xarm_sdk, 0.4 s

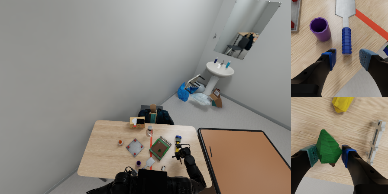R 261 -278 71, -2 0 -100, 26 -97 0, 37. L 117 101 57, 52 -51 -68, -71 -70 -2, 41. Camera -75 47 1195, 70 1 -72, 4 -100 2
right.set_servo_cartesian([261.0, -277.6, 70.7, -179.8, 1.1, 14.8])
right.set_gripper_position(331)
left.set_servo_cartesian([117.4, 101.5, 57.5, -178.6, -46.9, -46.5])
left.set_gripper_position(362)

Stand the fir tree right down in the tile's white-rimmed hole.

right.set_servo_cartesian([288.0, -242.0, 94.1, -179.3, -12.0, 15.6])
right.set_gripper_position(0)
left.set_servo_cartesian([116.4, 103.7, 57.5, -178.6, -46.5, -45.9])
left.set_gripper_position(371)
